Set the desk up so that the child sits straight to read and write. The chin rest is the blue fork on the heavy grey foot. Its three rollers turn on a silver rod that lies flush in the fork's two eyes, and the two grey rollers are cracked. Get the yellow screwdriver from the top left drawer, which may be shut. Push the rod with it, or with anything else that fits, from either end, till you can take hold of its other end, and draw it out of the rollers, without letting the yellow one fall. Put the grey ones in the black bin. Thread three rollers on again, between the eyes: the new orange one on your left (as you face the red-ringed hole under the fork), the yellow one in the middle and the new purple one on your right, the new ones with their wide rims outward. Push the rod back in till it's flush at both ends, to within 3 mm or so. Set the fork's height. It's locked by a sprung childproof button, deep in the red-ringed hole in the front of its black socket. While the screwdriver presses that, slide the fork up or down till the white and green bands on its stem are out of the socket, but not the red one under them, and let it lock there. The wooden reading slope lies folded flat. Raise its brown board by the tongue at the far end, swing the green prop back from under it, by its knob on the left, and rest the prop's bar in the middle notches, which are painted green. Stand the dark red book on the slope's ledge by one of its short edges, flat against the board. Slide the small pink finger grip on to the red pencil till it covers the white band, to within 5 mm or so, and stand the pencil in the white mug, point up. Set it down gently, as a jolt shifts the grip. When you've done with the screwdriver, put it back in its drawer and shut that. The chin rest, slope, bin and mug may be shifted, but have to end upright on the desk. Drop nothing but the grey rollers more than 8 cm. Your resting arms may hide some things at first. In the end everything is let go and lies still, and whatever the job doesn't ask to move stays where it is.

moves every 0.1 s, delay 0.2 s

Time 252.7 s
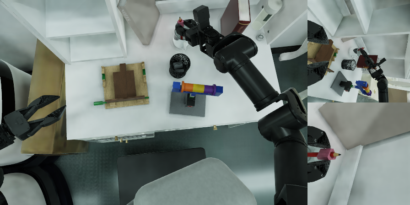C579 R529727384461559571587499549025e591664265 L423688288574530559562500422036e397655167

R500503498
R500503498
R500503499
R500503499
R500502499
R500500500
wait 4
R500500500500500500524 L504504502500502502500
R500500500500500500524 L508508503499504503500
R500500500500500500521 L510509504499504504500
R499499500501500500509 L510510504499504504500
L511509503499505504500
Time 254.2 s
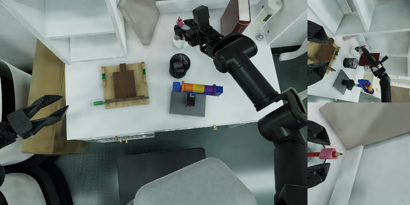C579 R529728384461560570587499549046e591664265 L426691289575534556560501420036e395654169

L510509504499504504500
R503494498 L508507504499503503500
R505489494 L506506502499503502500
R505488492 L505505502499502503500
R504488493 L505505502499502503500
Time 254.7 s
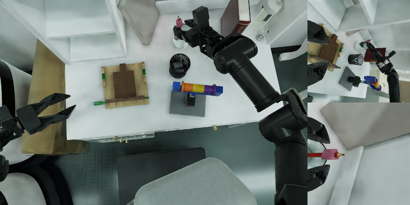C579 R530727383461559571587499549047e593664264 L430695290577538551555502416036e393652173

R504488492 L506504502500503502500
R505487492 L506504502500503502500
R505487492 L505505503499502502500
R504487493 L504504503499502502500
R503488492 L506507503499503503500
